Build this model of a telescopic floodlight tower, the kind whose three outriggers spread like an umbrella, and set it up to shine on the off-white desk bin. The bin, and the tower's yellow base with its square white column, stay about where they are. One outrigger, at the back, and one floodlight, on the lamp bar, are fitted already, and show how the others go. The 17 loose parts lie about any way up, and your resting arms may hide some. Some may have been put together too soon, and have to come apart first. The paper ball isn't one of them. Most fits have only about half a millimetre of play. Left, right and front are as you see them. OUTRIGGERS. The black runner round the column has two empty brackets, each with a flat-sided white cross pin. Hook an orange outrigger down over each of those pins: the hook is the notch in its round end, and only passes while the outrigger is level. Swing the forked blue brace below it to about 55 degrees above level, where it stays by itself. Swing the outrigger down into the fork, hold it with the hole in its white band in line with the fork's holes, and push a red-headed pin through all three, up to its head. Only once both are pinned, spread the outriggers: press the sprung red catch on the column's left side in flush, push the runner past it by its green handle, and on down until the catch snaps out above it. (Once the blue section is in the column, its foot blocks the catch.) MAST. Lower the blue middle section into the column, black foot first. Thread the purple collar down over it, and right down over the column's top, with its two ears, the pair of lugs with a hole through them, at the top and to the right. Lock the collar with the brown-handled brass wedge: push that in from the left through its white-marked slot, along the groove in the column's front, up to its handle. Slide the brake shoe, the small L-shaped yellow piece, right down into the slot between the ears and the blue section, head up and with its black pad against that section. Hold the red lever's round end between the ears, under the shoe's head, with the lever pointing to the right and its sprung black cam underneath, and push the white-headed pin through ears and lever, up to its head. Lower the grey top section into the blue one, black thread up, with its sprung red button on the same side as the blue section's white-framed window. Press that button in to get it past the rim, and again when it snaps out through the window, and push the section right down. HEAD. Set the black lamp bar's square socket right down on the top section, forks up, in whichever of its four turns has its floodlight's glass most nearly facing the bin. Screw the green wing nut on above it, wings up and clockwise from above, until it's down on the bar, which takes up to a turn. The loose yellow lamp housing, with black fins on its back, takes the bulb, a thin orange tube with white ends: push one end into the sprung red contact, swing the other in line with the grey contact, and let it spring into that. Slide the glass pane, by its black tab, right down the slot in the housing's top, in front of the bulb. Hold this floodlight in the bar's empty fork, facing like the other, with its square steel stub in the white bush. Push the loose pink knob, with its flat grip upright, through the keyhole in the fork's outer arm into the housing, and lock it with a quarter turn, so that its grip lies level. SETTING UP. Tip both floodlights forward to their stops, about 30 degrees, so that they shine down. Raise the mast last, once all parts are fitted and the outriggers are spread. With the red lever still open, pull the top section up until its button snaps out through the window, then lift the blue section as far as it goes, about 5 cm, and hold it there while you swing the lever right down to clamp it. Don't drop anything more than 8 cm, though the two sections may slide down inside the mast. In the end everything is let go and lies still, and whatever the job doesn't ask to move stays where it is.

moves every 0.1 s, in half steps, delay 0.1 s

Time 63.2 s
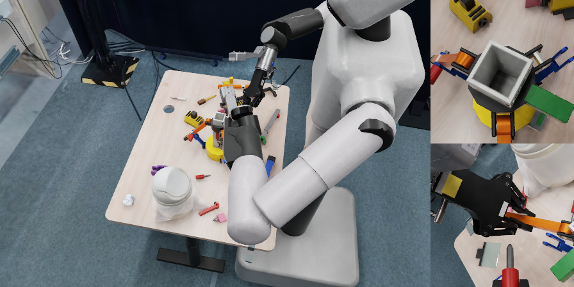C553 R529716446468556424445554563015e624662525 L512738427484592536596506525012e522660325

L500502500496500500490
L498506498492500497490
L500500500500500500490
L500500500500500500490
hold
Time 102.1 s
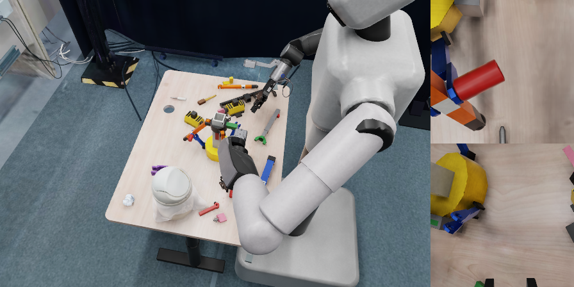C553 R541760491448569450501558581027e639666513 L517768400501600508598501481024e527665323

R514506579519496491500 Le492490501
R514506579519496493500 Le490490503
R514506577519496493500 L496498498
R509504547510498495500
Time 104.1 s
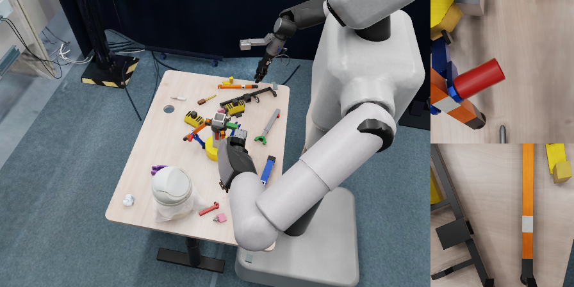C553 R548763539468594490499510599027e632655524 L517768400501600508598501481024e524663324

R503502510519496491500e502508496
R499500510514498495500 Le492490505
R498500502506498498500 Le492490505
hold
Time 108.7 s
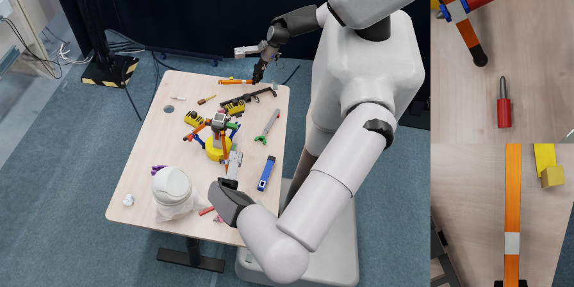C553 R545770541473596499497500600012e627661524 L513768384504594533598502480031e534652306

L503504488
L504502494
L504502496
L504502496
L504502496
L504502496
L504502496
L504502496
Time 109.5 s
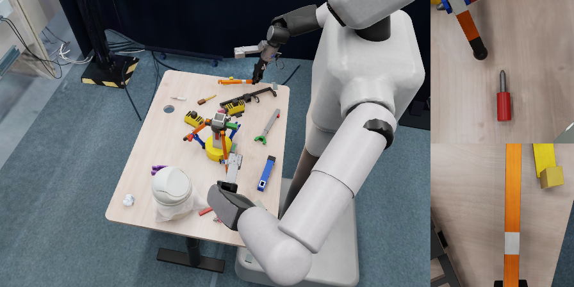C553 R545770541473596499497500600012e627661524 L513768382505594533598502481031e535651305

hold
hold
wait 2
L503504518
L507506537502502498500
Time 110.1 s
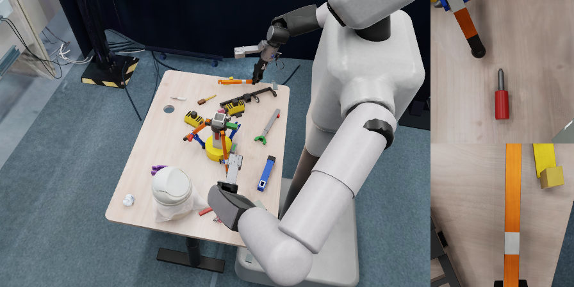C553 R545770541473596499497500600012e627661524 L514769383505595532598501481031e534652306

L510508557
L506508559
L505506542
L502508532
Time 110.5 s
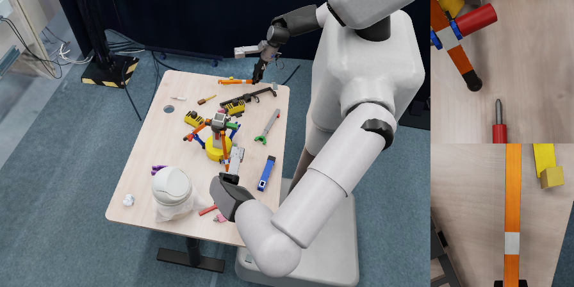C553 R545770541473596499497500600012e627661524 L516771393507594534598501479031e531656311

L500512528498500500500
L504510530
L500512524
L499514516
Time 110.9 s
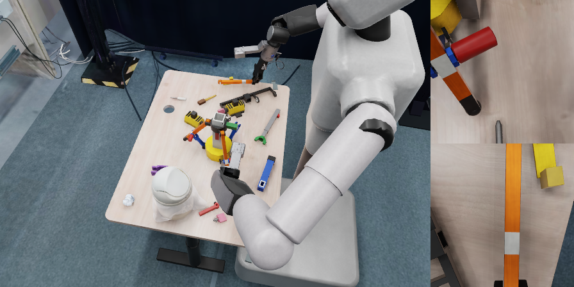C553 R545770541473596499497500600012e627661524 L517773397507594533598500479031e529659314

L497512512
L497506508
L497508508
L497510508
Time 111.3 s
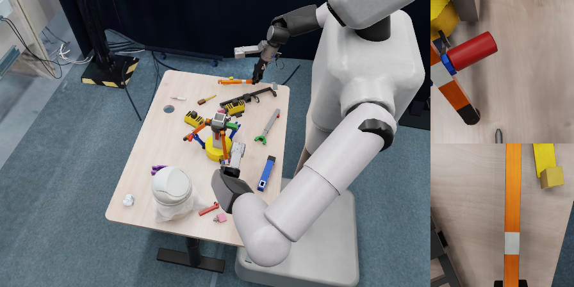C553 R545770541473596499497500600012e627661524 L517775398507594532598500479031e529661316

L497512508
L498508506e506512502
L498504506502500500476e506510500
L500500504500500500476
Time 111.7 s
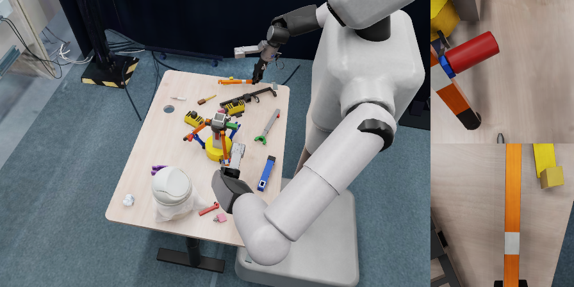C553 R545770541473596499497500600012e627661524 L517777399507594533598500479026e529662317

L496500502500500502486
L496500502500500502492
L498500502500500500492
L498498502500500500492
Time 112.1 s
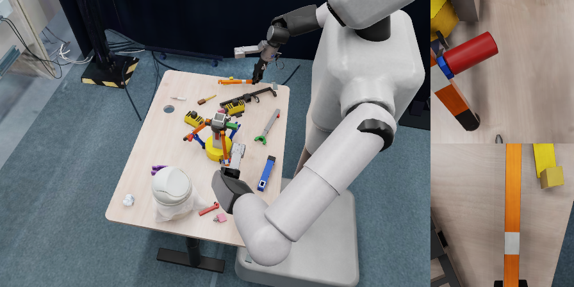C553 R545770541473596499497500600012e627660524 L517777399507594533598500479015e530662316

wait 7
R499492490500490500490 L498480502
R499484482500480500490 L498462502
R497466456502472498490 L498434506506498500490
R497450432502468498490 L499418508508494501490
R494440415500470500490 L503406518512488501490
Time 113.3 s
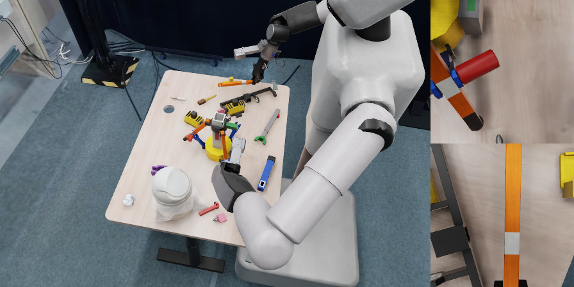C553 R544765535474596496483500599012e627656526 L518768400507594534598500480015e530659313

R498440416500474498490 L506398533518486501490
R500448424500478498490 L510424549520486503490
R497456436500482500490 L512452559518484503490e523520492
R498462444500486500490e508494497 L524468560516486499490e520532501
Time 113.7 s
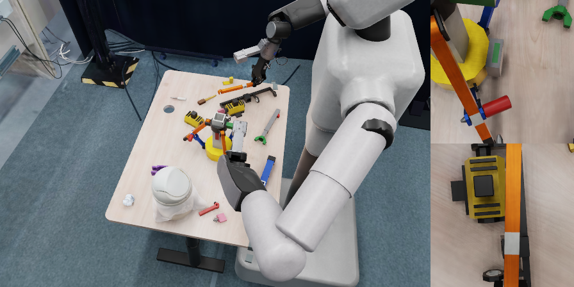C553 R543752517475597491465500594012e629649529 L518750409500589546600504492015e534656308

R496460446500486500490e506496498 L525486564516486499490
R494458441498486500490 L525502568516488499490
R496458444500486500490 L529510570516488497490
R494458443500484500490 L525518568514488499490
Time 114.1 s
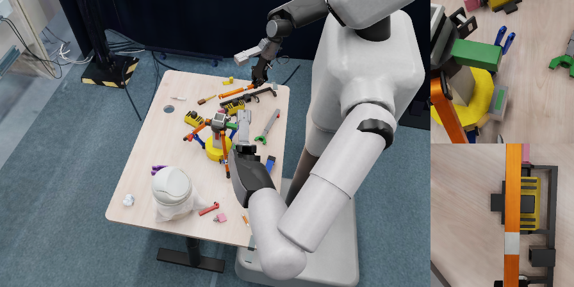C553 R542745508477597489457500590012e629647529 L522748421496583555600505501015e536663311

R494458441500484500490 L525526566514488499490
R494458443500484500490 L525528566514488499490
R492456443500482502490 L524534562514486499490e529560536
R492458447500480502490 L522534560514486499490e535558537
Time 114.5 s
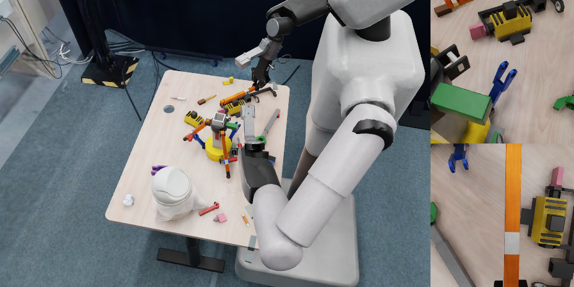C553 R541737496479597487447500585012e626645531 L525753435490577563599505510015e538673318

R493464453500482500490e464470519 L522532550512488497490
R495476466500486500490e467470518 L517524535510492499490
R498484478502486500490 L510520527512488499490
R499488480500486500490 L508520525514486499490
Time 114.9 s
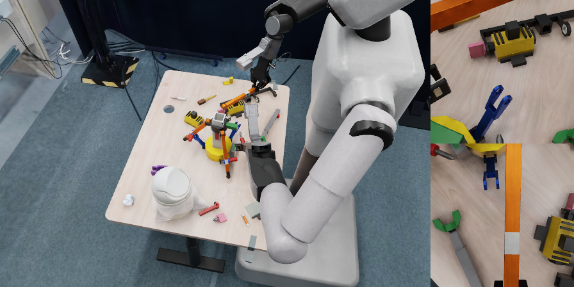C553 R540730488480597485438500578012e621641534 L528757444485571569598503519015e543681324

R499490482498486500490 L510520521512488499490
R499492486500488500490 L509516515510490501490
R499494492502492500490e481478509 L507512509506494500490
R500504494e481478507 L506508502
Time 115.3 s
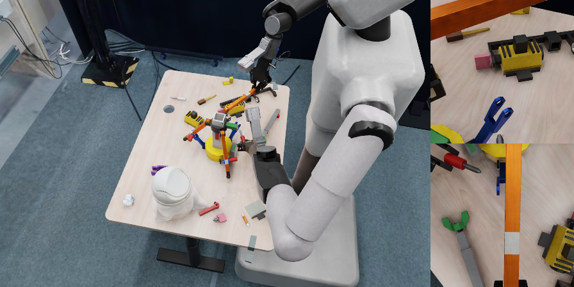C553 R540728484481597483431500573012e616637535 L530760449479565573596501526015e547685326

R502514498
R504518500
R504518500498498498490
R500512502
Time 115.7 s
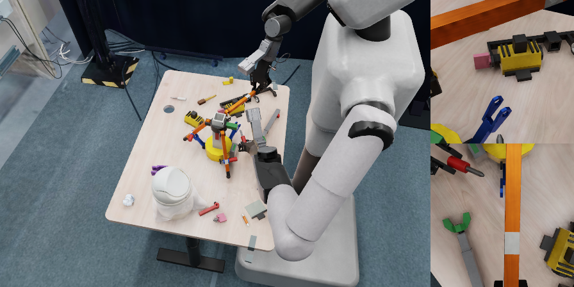C553 R540730484482597482430500572012e613634537 L530761449479565573596501527015e548686327

R500508504
R500504502
hold
hold
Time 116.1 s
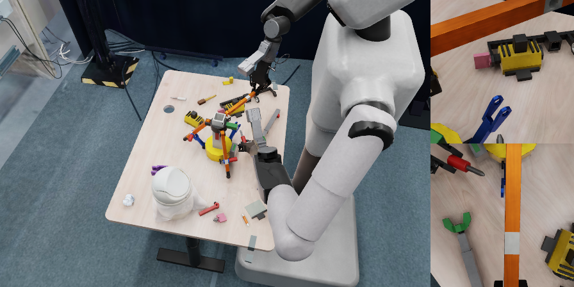C553 R540731484482597482430500571012e611633537 L530761449479565573596501527015e548686327

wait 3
R500506500
R502510500
R504514502
R502514502
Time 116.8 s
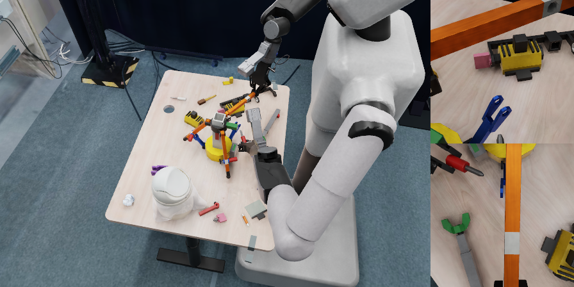C553 R539733484481597482430500572012e610631537 L530761449479565573596501527015e548686327

R504510502
R504506502
hold
hold
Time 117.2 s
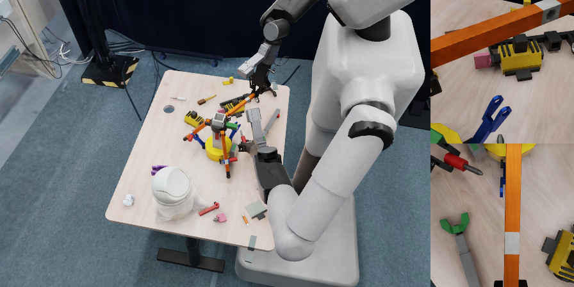C553 R540734484482597482430500571012e607629538 L530761449479565573596501527015e548686327

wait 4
R500506500
R500510500
R502514502
R502516502
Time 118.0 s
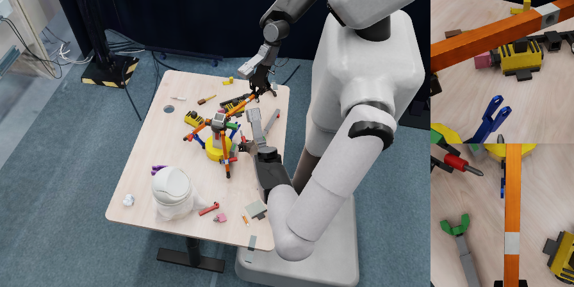C553 R540735484482597481430501572012e605627538 L530761449479565573596501527015e548686327

R500500500
R500500500
hold
hold
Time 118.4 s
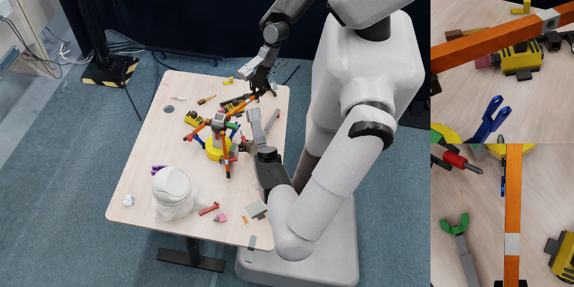C553 R540737484482597482430501571012e602625538 L530761449479565573596501527015e548686327

hold
hold
R498492500502500498490
R498488500504500494490
R498496500
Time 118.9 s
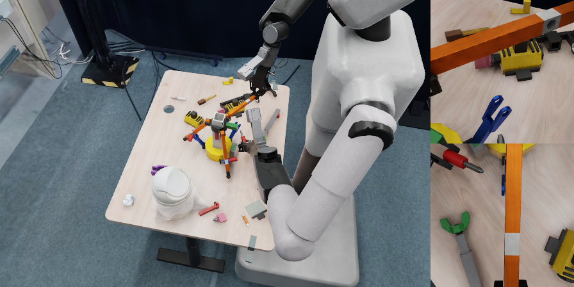C553 R540736484484597483431502572012e600624538 L530761449479565573596501527015e548686327

R496504500
R500510500
R500500500
R500500500
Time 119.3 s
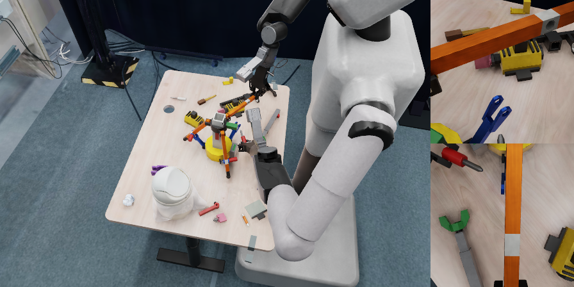C553 R540736484485598484430501571012e597623538 L530761449479565573596501527015e548686327

hold
hold
hold
hold
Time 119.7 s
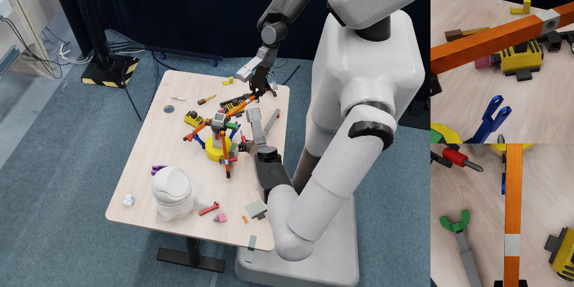C553 R540736484485597484430501571012e597623538 L530761449479565573596501527015e548686327

hold
R500500502
R502500502
R502502500
R502504500
R500504500
R500504500
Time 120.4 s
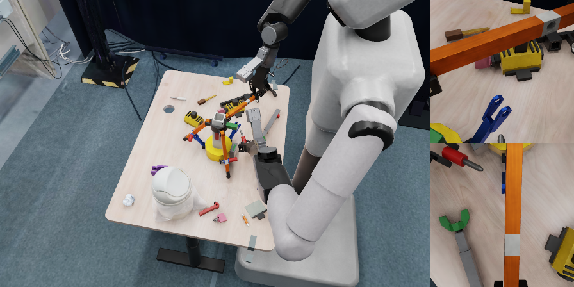C553 R540737484485597484430501572012e597623538 L530761449479565573596501527015e548686327

R500506500
R500508500
R500510502
R500510500
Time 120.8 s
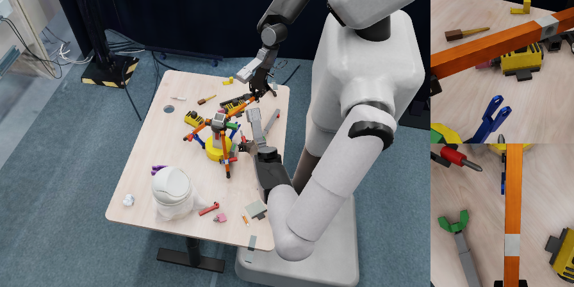C553 R540739484484597484430501571012e595622538 L530761449479565573596501527015e548686327

R502510500
R502506500
hold
hold
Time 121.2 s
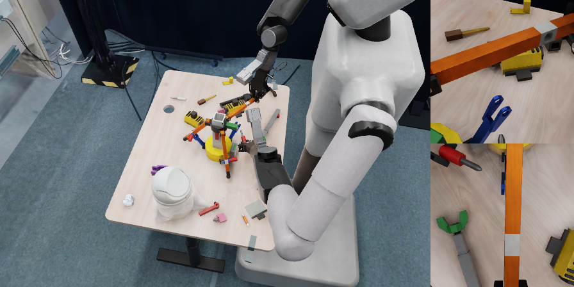C553 R540740484484597484430501571012e595623538 L530761449479565573596501527015e548686327

hold
R496520500489500511490
R492540499480500523490
R496548496476502524490
R496546494474502522490
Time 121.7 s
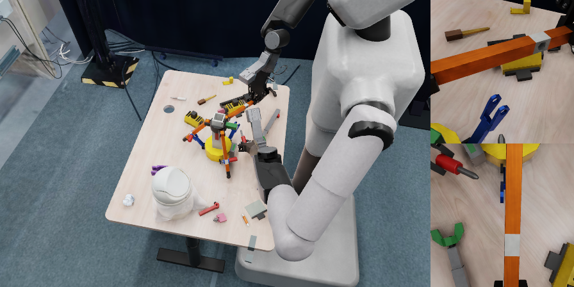C553 R538746483472592473429500571012e596626538 L530761449479565573596501527015e548686327

R495546492474502522490
R493546491476500524490
R489546489478500524490e397526486
R489540487481498519490e299516445
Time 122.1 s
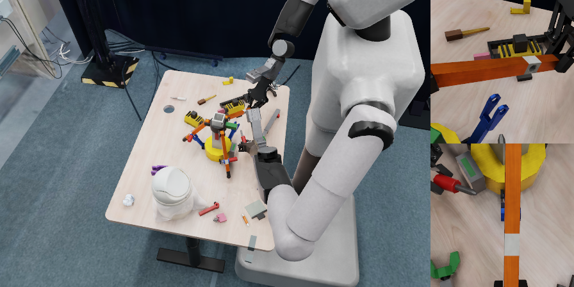C553 R536754481455578457431500572012e586629536 L530761449479565573596501527015e548686327

R499524490491496507490
R502512498502492500490e438500475
Re486500493
hold
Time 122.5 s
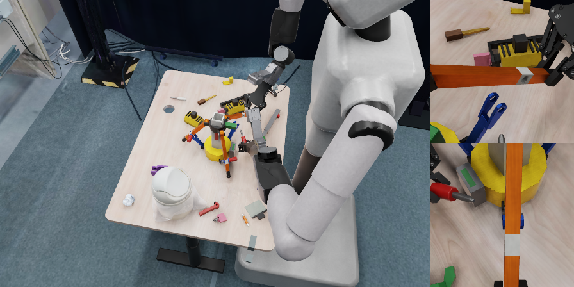C553 R534757480453575453430500571012e567630531 L530761449479565573596501527015e548686326

hold
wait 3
L489488485496496500490
L476478470490494501490
L469450456484492497490
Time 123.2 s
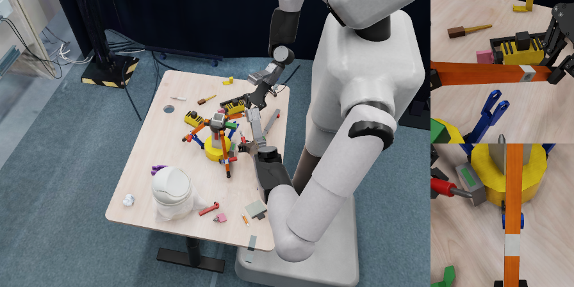C553 R534757480453575453430500571012e567630531 L528760446477567570596502529015e548684325

L468426449482490493490
L491426485493490483490
L521442518504490474490
L537464541508488469490e525526520
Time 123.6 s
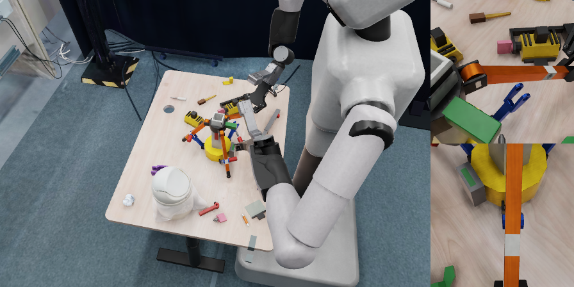C553 R534757480453575453430500571012e567630531 L528748441482575564593492536015e548683322

L540482549510488469490e530536530
L538496553510486469490
L531506546506484470490
L525514548504482470490
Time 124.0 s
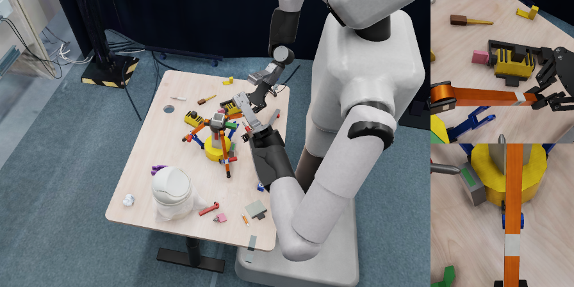C553 R534757480453575453430500571012e567630531 L535746451492574567584469544015e553689328

L521520548504480472490
L509526541502478476490
L503528536499476480490
L500518522499484488490e528518530
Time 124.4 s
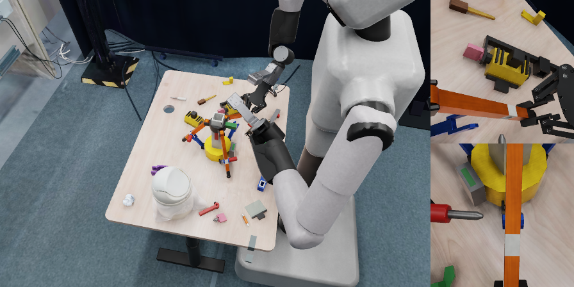C553 R534757480453575453430500571012e567630531 L537751459494574567570455556015e558694337

L495508520500494494490
L483506517500496496490
L483502515
L485498513
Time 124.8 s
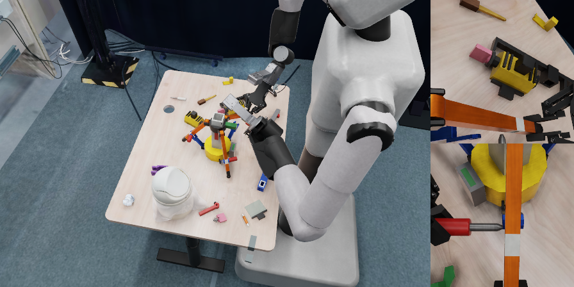C553 R534757480453575453430500571012e567630531 L536752463495574567566452558015e560696341

L487498513
L487496513
L487496513
L487496513
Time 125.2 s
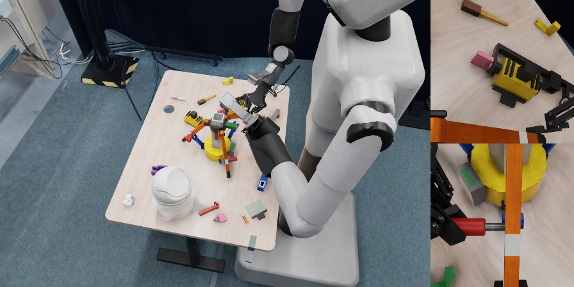C553 R534757480453575453430500571012e567630531 L534753465495574567566453558015e559696344

L487496513
L491496507
L496496504
L498496502
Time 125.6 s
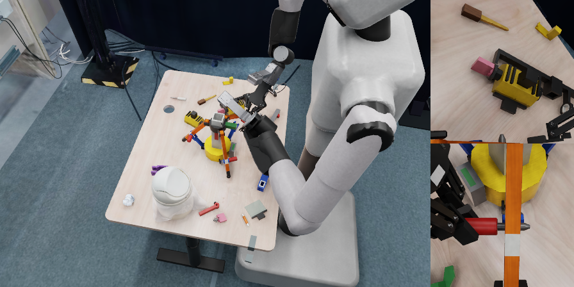C553 R534757480453575453430500571012e567630531 L532753466494574567566453558015e558696345

L498496502
L498496502
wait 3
R502500500500500500517
R502500500500500500517
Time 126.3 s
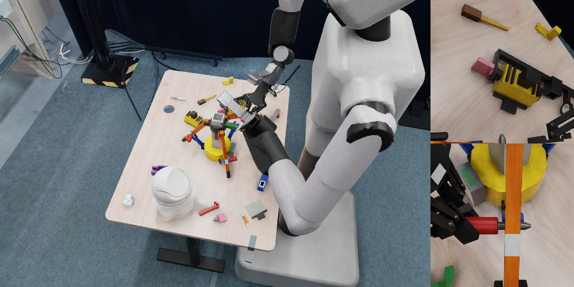C553 R535757480453575453430500571013e567630531 L532752466495574567566452558015e558696345

R500500500500500500514
R494496498
R492496497
R492496495
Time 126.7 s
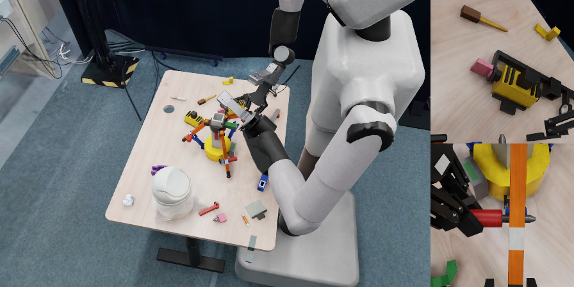C553 R536758481454576453429501571027e568630532 L532752466495574567566452558015e558696345

R492496495
R500482504
R507470513
R509464519e574474528
R507464519e592476531
R499460520498506506500
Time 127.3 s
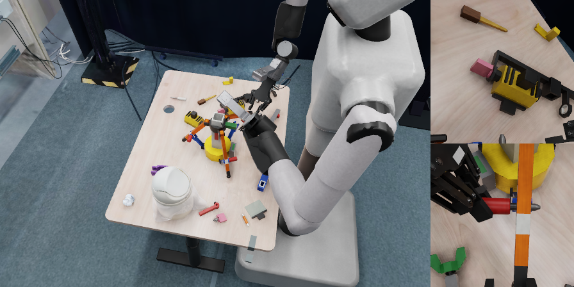C553 R541753484456576453429502570027e576625535 L532752466495574567566452558015e558696345

R501460518498504506500
R495474510e551486510
R488486501e538498507
R482490499
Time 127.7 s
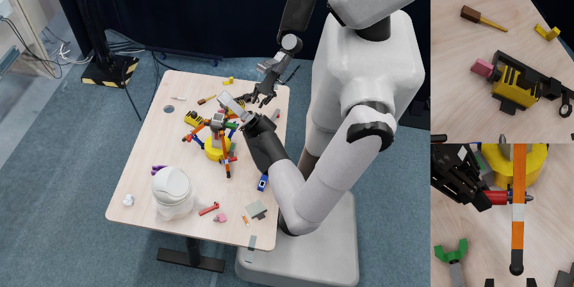C553 R543749486454576453430501571027e586622537 L532752466495574567566452558015e558696345

R486492497
R488492497
R488492497
R490494497
